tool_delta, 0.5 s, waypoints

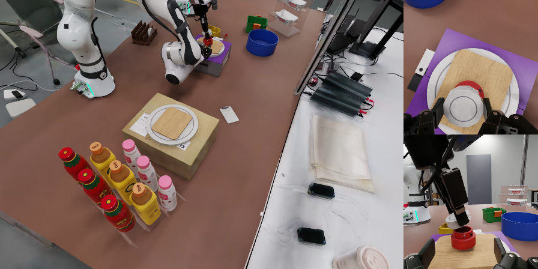R 47 665 1107, 41 0 91, 91 0 -41, 82. L 68 653 1208, 33 94 2, 3 1 -100, 54. Camera 841, 5 80 59, 100 -6 0

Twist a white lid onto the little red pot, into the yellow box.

R500500500 L498501504498501500461
